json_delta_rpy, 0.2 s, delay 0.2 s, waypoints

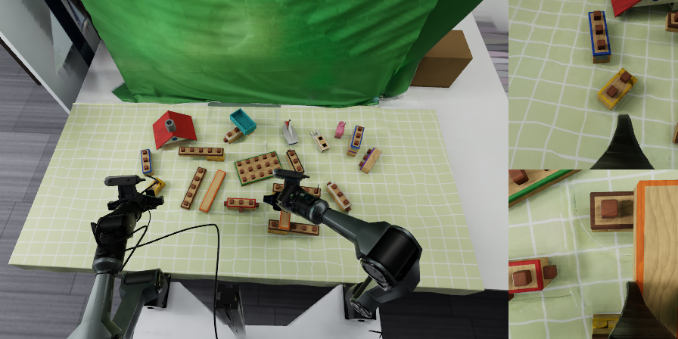R 259 -87 82, 28 -3 -96, -8 -100 0, 31. L 238 338 158, 67 10 -74, 16 -99 1, 45. Camera -83 -6 977, 45 3 -89, 5 -100 0

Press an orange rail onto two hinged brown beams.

{"right": {"position": {"x": 0.8, "y": -0.3, "z": -2.3}, "rotation": {"roll": 0.5, "pitch": -0.2, "yaw": -0.1}, "grip": 0.00}, "left": {"position": {"x": -0.3, "y": 0.8, "z": 0.1}, "rotation": {"roll": 0.0, "pitch": 0.5, "yaw": 0.0}, "grip": 0.46}}
